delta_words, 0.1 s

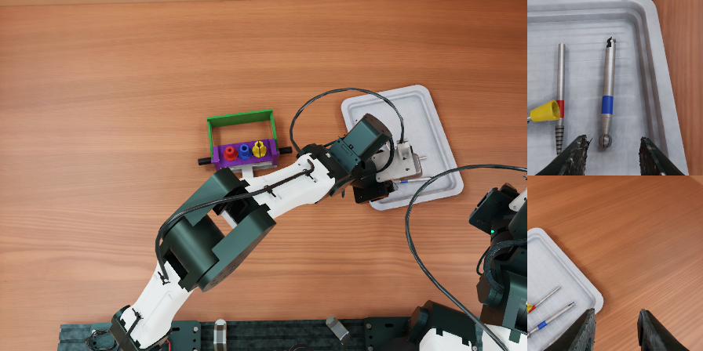R 376 671 198, 42 60 68, 85 1 -53, 25. L 237 848 281, 70 71 8, 11 1 -99, 30. Camera 892, -2 95 33, 100 2 0

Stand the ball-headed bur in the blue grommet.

R right 0 close 2 L right 10 down 12 away 8 tipaway 0
